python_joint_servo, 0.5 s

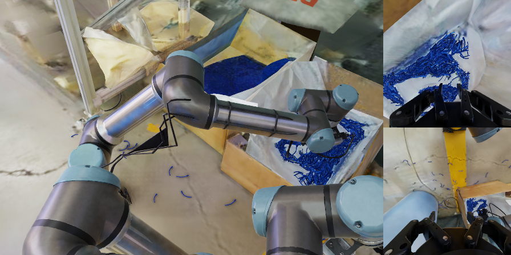R joints 44 -127 109 -94 -69 -40, 376 -365 437, 49 0 -87, 2 100 1, 88. L joints 55 -42 56 -99 -76 -106, 746 11 108, 8 23 -97, -94 34 0, 43. Camera -83 -413 1086, 38 56 -74, 82 -57 0
right.servo_j([0.767, -2.215, 1.910, -1.644, -1.208, -0.704])
right.gripper.move(0.088)
left.servo_j([0.953, -0.741, 0.971, -1.733, -1.333, -1.847])
left.gripper.move(0.043)

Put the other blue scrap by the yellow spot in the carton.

left.servo_j([0.874, -0.961, 1.029, -1.552, -1.338, -1.928])
left.gripper.move(0.088)
